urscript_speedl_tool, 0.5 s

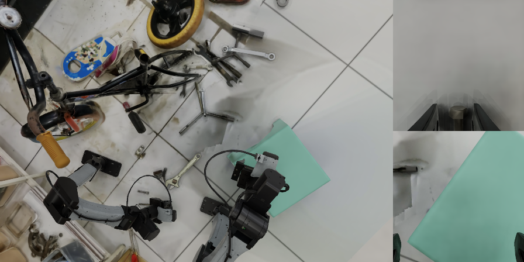R 69 802 -120, 14 90 41, 95 -1 -30, 98. L -305 1082 -346, 48 88 3, 2 2 -100, 29. Camera 1096, -16 99 0, 99 16 0

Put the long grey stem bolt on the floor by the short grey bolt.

speedl(in_tool([0.000, 0.000, 0.000, 0.00, 0.00, 0.00]), a=5) # right
rq_move(0) # right
speedl(in_tool([0.085, -0.002, -0.150, -0.01, -0.02, 0.00]), a=5) # left
rq_move(178) # left
